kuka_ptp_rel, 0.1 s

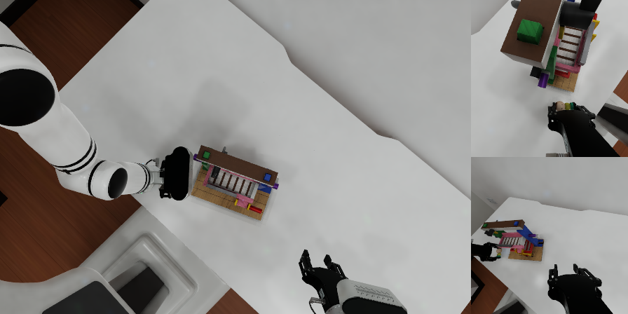R joints 50 52 -3 98 22 0 -96, 342 -230 165, 33 37 -87, 48 -86 -18, 46. L joints -86 -98 28 -96 -28 26 78, 247 128 51, 15 -8 -99, -76 -65 -6, 52. Camera 319 -14 843, 9 9 -99, 68 -73 0

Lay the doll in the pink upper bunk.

R: GRIP(46.5)
L: PTP_REL {A1 -0.52, A2 0.55, A3 -2.76, A4 -3.18, A5 -1.03, A6 4.66, A7 -3.45}
L: GRIP(11.0)
